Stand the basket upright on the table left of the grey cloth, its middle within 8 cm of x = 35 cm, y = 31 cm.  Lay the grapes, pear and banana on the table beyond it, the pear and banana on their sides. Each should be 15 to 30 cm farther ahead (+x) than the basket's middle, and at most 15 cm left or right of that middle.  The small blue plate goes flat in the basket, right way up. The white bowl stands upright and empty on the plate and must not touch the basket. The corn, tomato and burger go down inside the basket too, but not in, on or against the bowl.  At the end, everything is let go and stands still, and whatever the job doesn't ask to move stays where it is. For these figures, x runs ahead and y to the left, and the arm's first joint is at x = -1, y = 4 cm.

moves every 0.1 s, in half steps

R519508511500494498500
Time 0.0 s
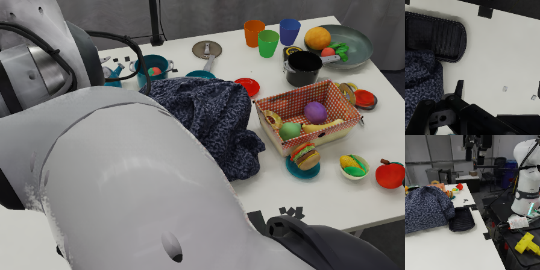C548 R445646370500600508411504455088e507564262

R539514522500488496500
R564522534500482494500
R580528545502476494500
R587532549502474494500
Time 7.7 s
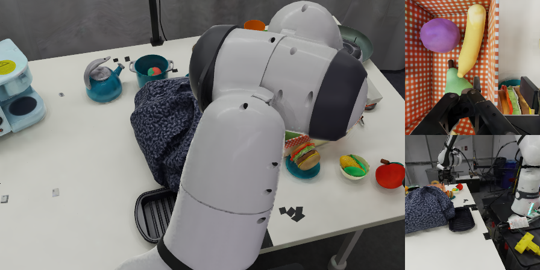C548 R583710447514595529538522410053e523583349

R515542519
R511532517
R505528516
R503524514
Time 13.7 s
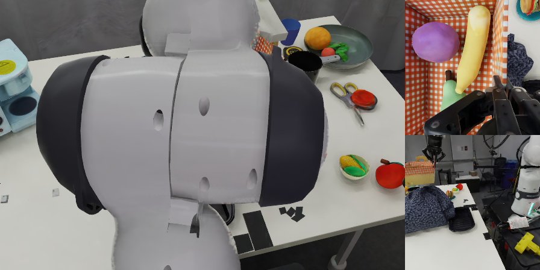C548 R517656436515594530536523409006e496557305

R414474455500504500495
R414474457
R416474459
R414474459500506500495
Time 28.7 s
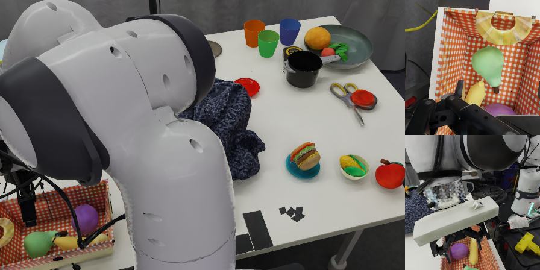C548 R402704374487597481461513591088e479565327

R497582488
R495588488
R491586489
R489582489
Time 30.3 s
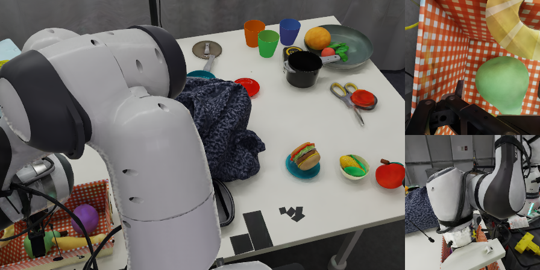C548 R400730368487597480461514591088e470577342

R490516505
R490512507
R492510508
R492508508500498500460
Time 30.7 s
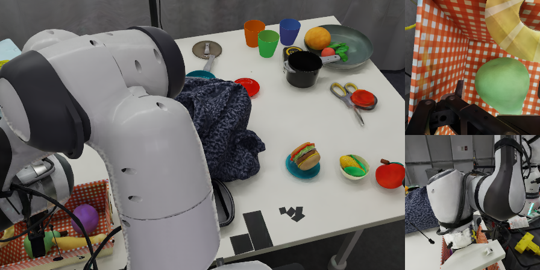C548 R400731368487597480461513591087e470577343

R492508508500498500460
R494508506500500500460
R496508504500500500460
R498504502500500500460
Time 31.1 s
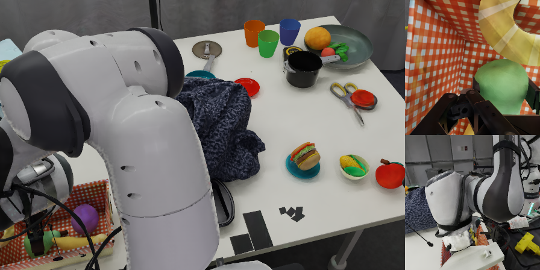C548 R399731369487597480461513591054e470578344

R500502500500500500460
R500502500500500500460
R500502500500500500460
R500502500500500500460
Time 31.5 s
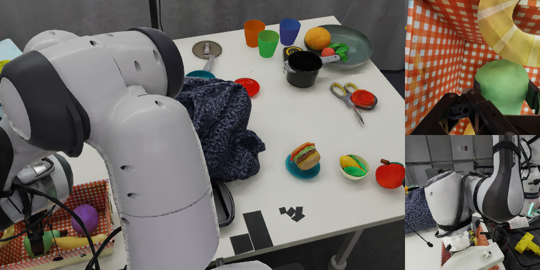C548 R399731369487597480461513591053e470578344

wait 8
R504482502
R506462506
R509442511
R513422513
R518408509
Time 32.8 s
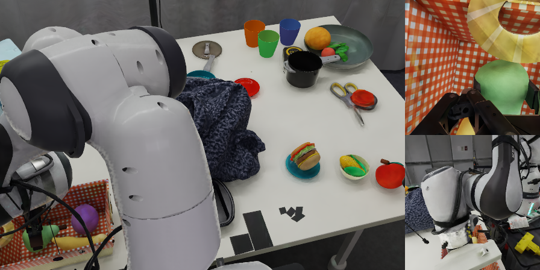C548 R399728372487597482461512592053e471577342

R520398505
R520394499
R522390495
R514390499496496498490
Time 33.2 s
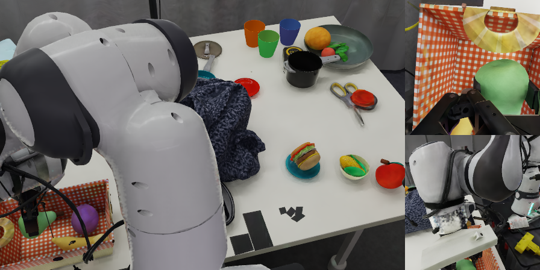C548 R399716375487598482463512592053e474571336

R508388504496494500490
R489408521496494500490
R474428537496494502490
R461456550494494502490
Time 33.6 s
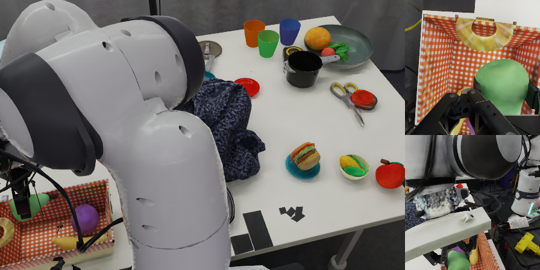C548 R396705380487598483462511592053e476568332

R455474558494494502490
R450492565494494500490
R446500569494496500490
R442506569492496498490
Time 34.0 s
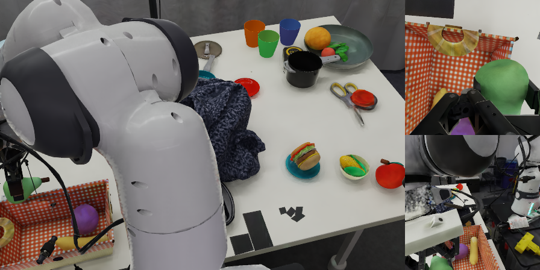C548 R390703391487598483461510591053e474573338

R440508569492498498490
R440518565494498498490
R442528563494498498490
R447540557494498498490
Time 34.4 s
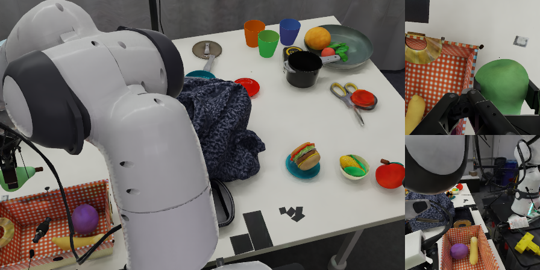C548 R382708401487598483461511591053e469582347

R449548555494498498490
R451552553494498500490
R451554551
R457554546
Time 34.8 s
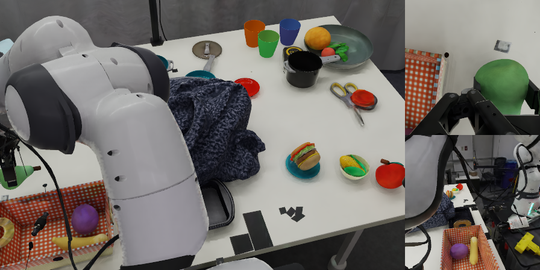C548 R376718409487598483461511591053e463593354

R464550538
R470538528
R477528517
R483518509
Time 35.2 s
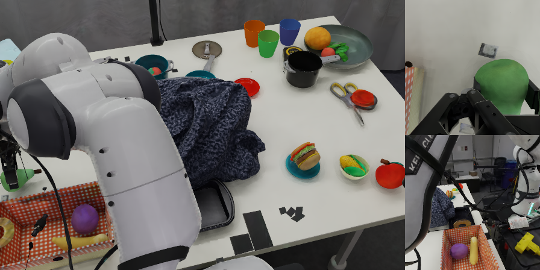C548 R372727414487598482461512591053e459603358

R490512505
R492506504
R494500502
R496496500
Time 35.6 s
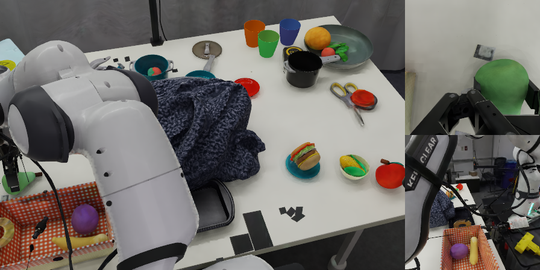C548 R371732415487597482461512591053e458607359

R496496498
R496498498
R498502498
R498502496
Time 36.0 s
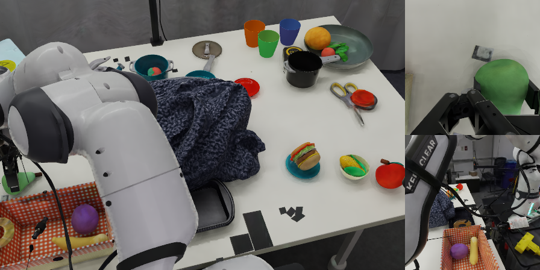C548 R371732415487597482461512591053e457607359

R500502496
R500502494
R502502494
R502502494496496500522
R502502494496496500522
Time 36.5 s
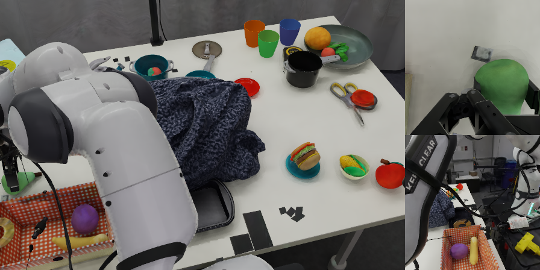C548 R371732415487597482461512591057e457608360

R502502494496496500522
R500498496498496500515
R498488498498496500505
R496482500
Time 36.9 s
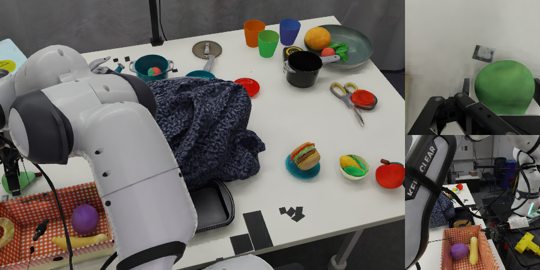C548 R371734415488597481461513591075e457609360

R498482498
R500488496
R502492494
R504494494
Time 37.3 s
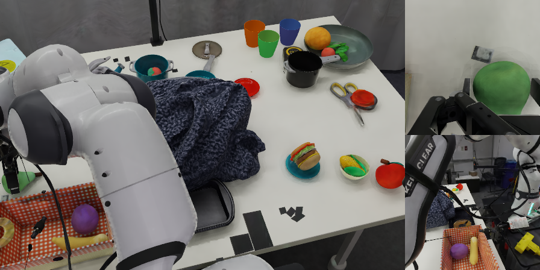C548 R371733415488597481460513591074e457609360

R504494494
R502494496
R502494496
R502496496
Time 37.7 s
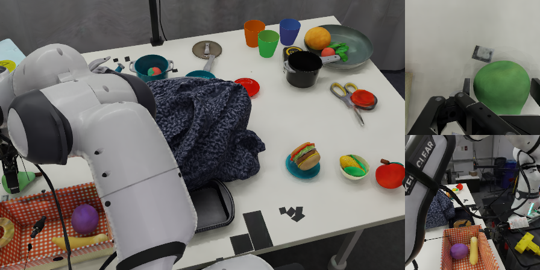C548 R371733415488597481459513590074e457609360

R502498494
R502500494
R502500494
R502500496
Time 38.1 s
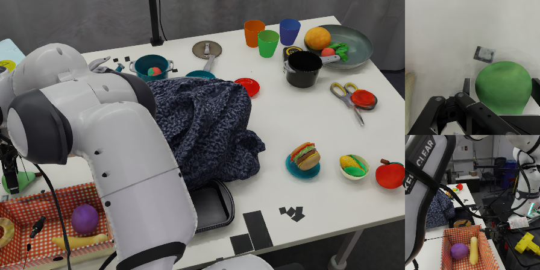C548 R371732414488597480460514590074e457608359

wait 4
R500502504
R500502504
hold
hold
hold
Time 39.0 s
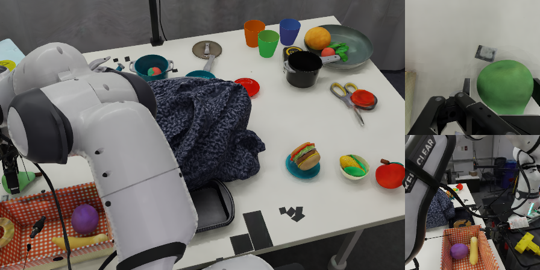C548 R371732414488597480460514590074e457607359

hold
R502480506
R503458510
R516438507500496500500
R526426497500490498500
R541432480498474494500
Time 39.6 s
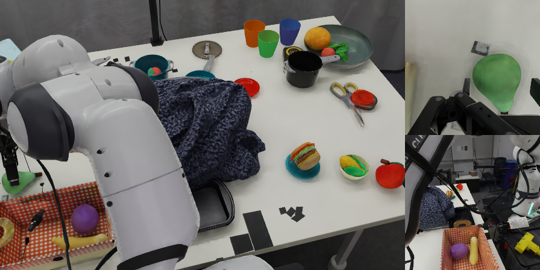C548 R372725417488598482457512590074e459604358

R550440467496462492500
R557454455495452488500
R565464452497446486500
R569468454499444486505
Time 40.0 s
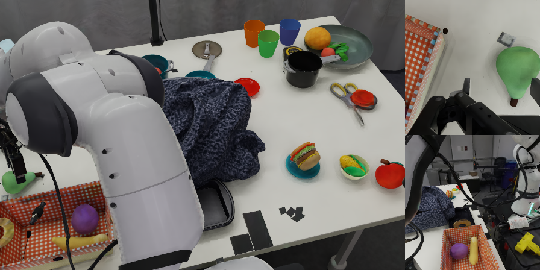C548 R379718411496597478438515577075e461597356

R571470454501442486505
R573468456501442486505
R573466456501442486500
R572466458501442486509
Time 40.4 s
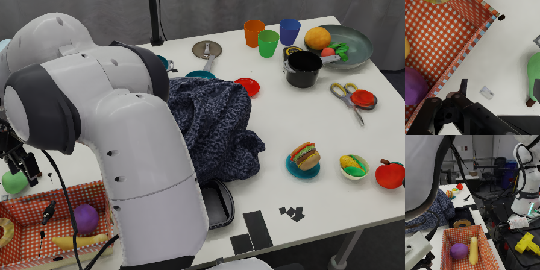C548 R388715405506597477420519557081e464591353

R572466460501442486508
R570466462501442486506
R570466462503444486500
R570466464503444486500
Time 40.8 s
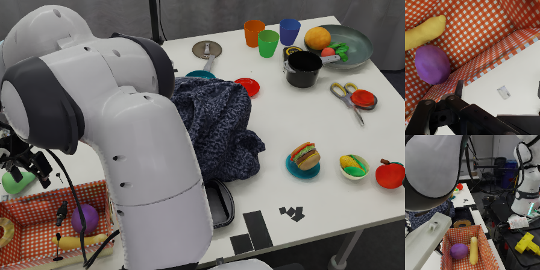C548 R397712398517596480408523532089e466585349

R570466464505442486500
R572466464507442486500
R570466466509444486500
R553470479509458490500
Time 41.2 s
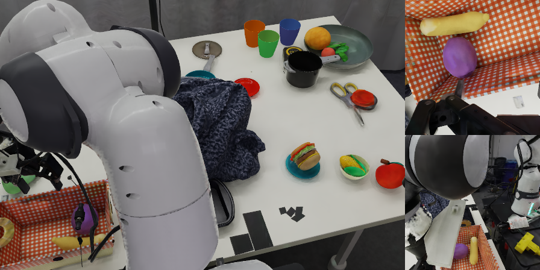C548 R406709392527595486404528506089e469578343

R545474485508462492500
R537476492510464495500
R532480494510466497500
R526482497510470499500
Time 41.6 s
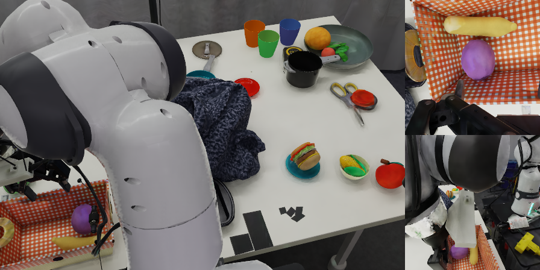C548 R412707388532594491405531491089e471573338

R520484501508474498500
R514484505508478498500
R510484507508480500500
R506486508510482501500
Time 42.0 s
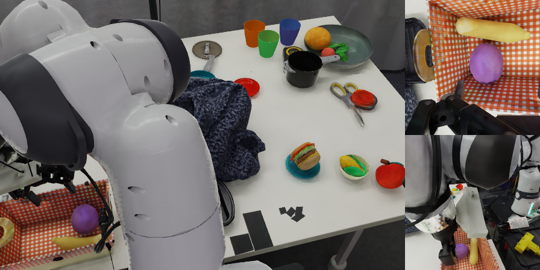C548 R416706385533594495407532483089e472571335

R503486510510482501500
R503486510510484501500
R499486512508486500500
R497486516508488500500
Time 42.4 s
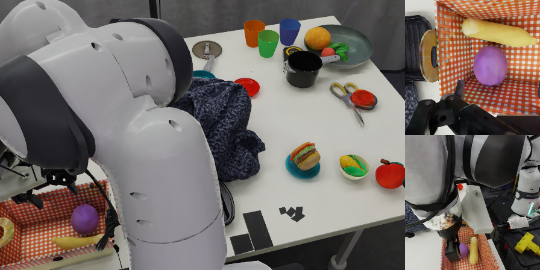C548 R418706384534594497408533478089e473569333

R493488518508492502500
R491488520508494502500
R489490519508494502500
R489488521508494502500
